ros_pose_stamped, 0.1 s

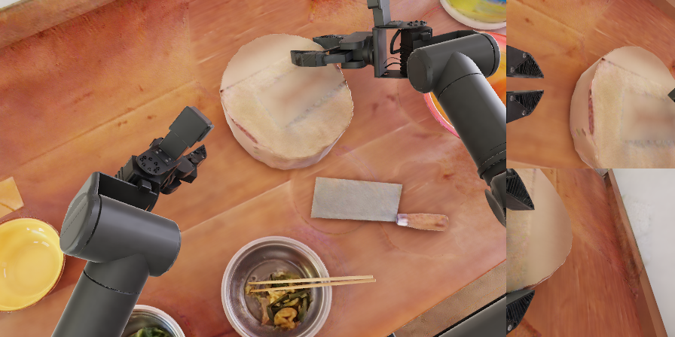R 657 -220 109, 62 60 -50, 41 -79 -44, 90. L 509 74 143, 45 -43 -78, -86 -46 -24, 16. Camera 178 85 893, 31 -12 -94, -37 -93 0
right_pose: {position: {x: 0.6573, y: -0.2196, z: 0.1095}, orientation: {x: -0.860, y: -0.101, z: -0.397, w: 0.304}}
right_gripper: {position: 0.0902}
left_pose: {position: {x: 0.5087, y: 0.0740, z: 0.1427}, orientation: {x: 0.789, y: -0.518, z: 0.324, w: 0.061}}
left_gripper: {position: 0.0164}

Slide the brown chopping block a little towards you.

right_pose: {position: {x: 0.6563, y: -0.2177, z: 0.1069}, orientation: {x: -0.861, y: -0.102, z: -0.394, w: 0.305}}
right_gripper: {position: 0.0862}
left_pose: {position: {x: 0.5088, y: 0.0741, z: 0.1427}, orientation: {x: 0.789, y: -0.518, z: 0.323, w: 0.061}}
left_gripper: {position: 0.0158}
